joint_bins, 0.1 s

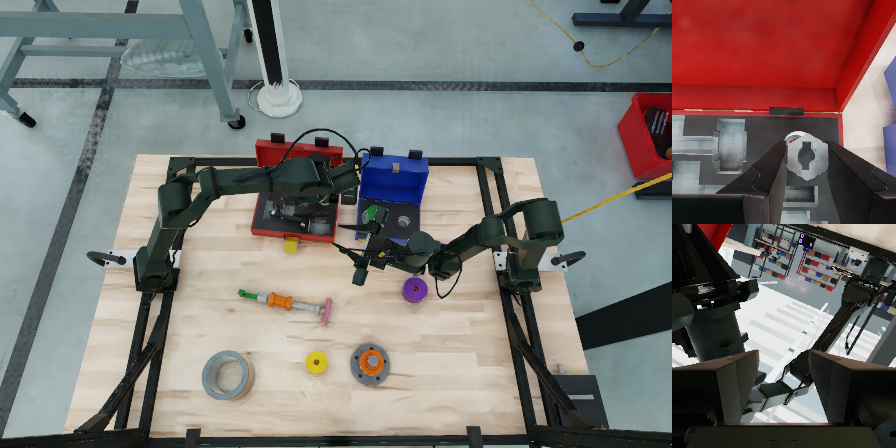R joints -1 107 33 75 18 -20, 66 -6 166, 34 94 3, -88 33 -34, 40. L joints 19 122 102 -55 -27 -63, 221 38 108, 51 -9 -86, -9 -99 4, 20. Camera -304 10 1007, 43 -1 -90, 0 -100 1

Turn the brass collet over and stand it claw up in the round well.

127 130 130 129 128 125 128 124 100 92 160 133 130 0
